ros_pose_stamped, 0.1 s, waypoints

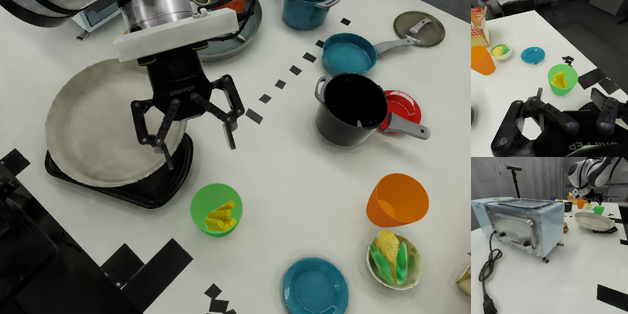R 436 -371 118, -40 -67 -63, -86 51 0, 87. Camera 299 -541 544, 35 28 -89, 63 -78 0
pose: {position: {x: 0.4362, y: -0.3706, z: 0.1177}, orientation: {x: 0.448, y: -0.784, z: 0.211, w: 0.374}}
gripper: {position: 0.0875}

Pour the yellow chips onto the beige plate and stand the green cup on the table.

pose: {position: {x: 0.4288, y: -0.3759, z: 0.0995}, orientation: {x: 0.446, y: -0.784, z: 0.212, w: 0.376}}
